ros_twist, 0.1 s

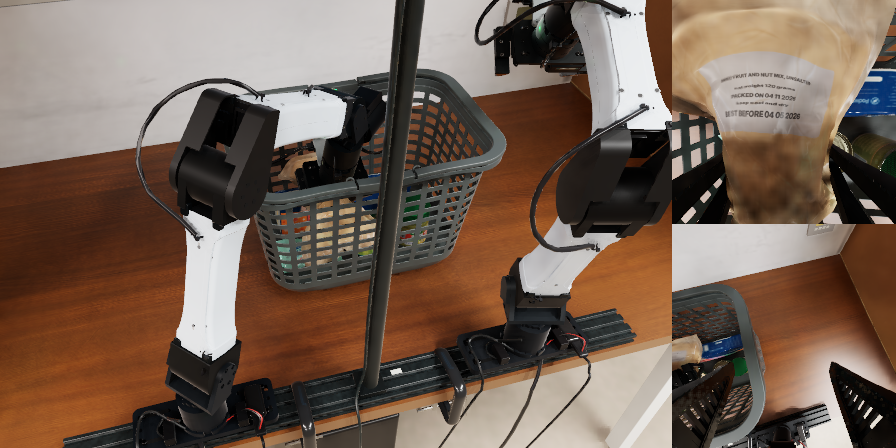R 260 -322 369, 58 -16 -80, -27 -96 0, 97. L 315 -12 128, 36 5 -93, 4 -100 -4, 76. Camera -440 169 791, 71 -18 -68, -25 -97 0

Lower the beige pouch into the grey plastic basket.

right_twist: {linear: {x: 0.000, y: 0.000, z: 0.000}, angular: {x: 0.00, y: 0.00, z: 0.00}}
right_gripper: {position: 0.097}
left_twist: {linear: {x: 0.001, y: 0.005, z: -0.007}, angular: {x: 0.00, y: 0.00, z: 0.00}}
left_gripper: {position: 0.038}
